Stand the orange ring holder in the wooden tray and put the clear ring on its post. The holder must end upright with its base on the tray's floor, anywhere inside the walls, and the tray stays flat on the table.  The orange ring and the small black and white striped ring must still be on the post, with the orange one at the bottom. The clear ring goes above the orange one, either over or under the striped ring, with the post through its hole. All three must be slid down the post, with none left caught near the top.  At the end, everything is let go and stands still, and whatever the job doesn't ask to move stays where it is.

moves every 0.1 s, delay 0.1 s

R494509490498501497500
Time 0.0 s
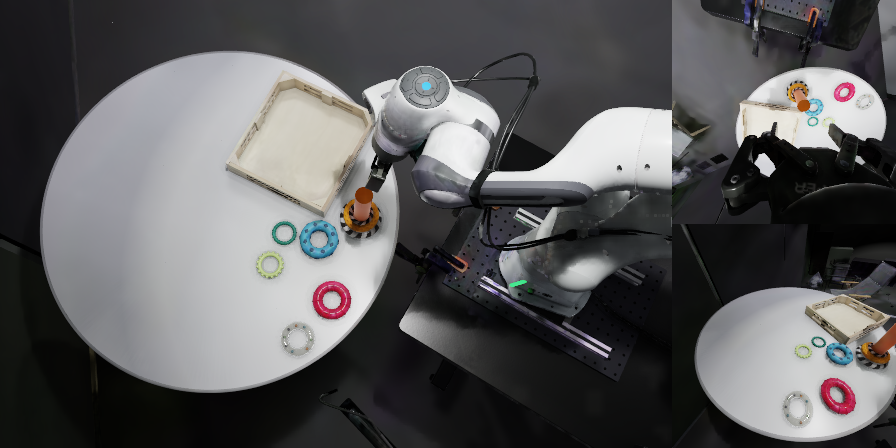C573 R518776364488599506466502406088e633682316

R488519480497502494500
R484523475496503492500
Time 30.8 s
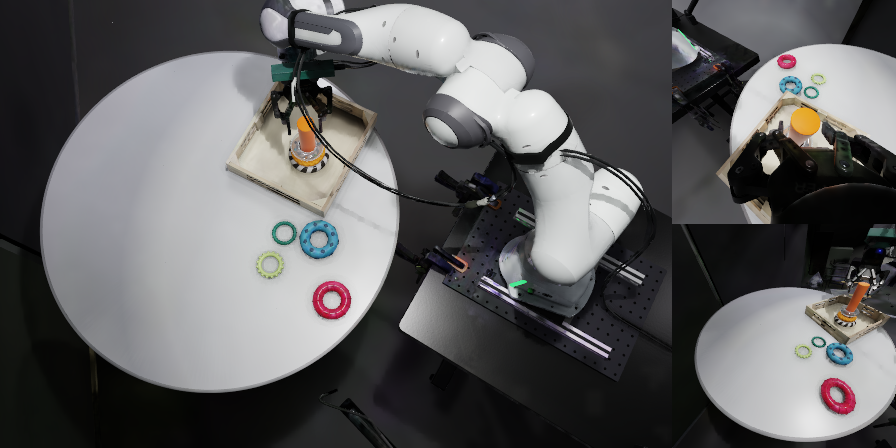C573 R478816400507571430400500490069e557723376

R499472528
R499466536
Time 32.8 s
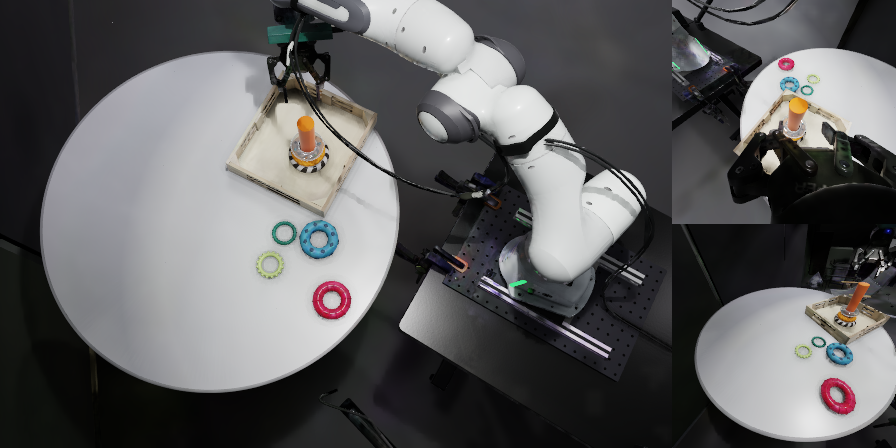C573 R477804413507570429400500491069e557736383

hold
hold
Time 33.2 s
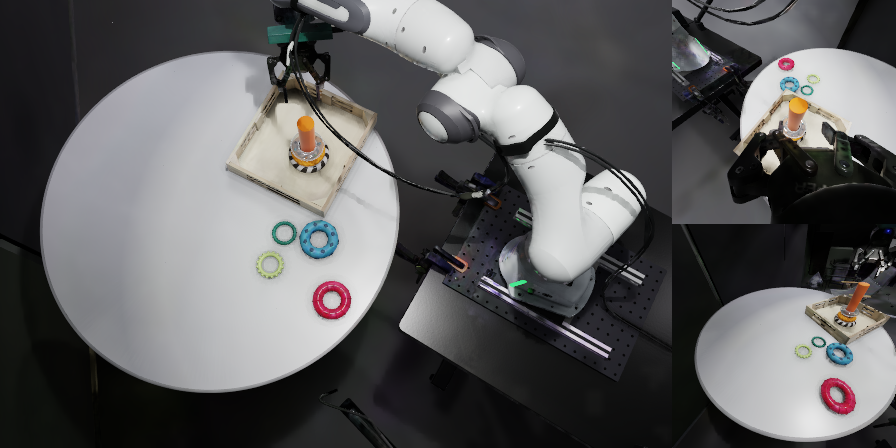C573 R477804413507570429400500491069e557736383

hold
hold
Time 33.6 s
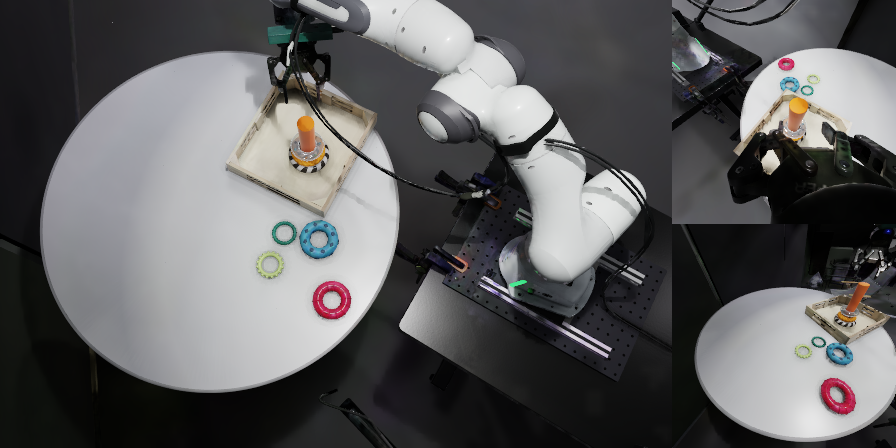C573 R477804413507570429400501491069e557736383

done
